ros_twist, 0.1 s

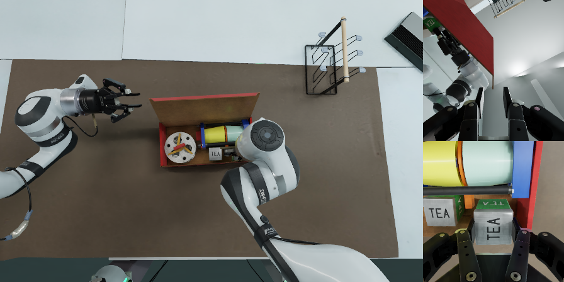R 531 -114 105, 0 1 -100, 7 -100 -1, 51. L 673 226 256, -1 -99 16, 88 7 48, 31. Camera 458 11 882, 15 -2 -99, 1 -100 2

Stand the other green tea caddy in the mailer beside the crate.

right_twist: {linear: {x: -0.001, y: 0.002, z: -0.037}, angular: {x: 0.00, y: 0.00, z: 0.00}}
right_gripper: {position: 0.011}
left_twist: {linear: {x: 0.000, y: 0.000, z: 0.000}, angular: {x: 0.00, y: 0.00, z: 0.00}}
left_gripper: {position: 0.030}
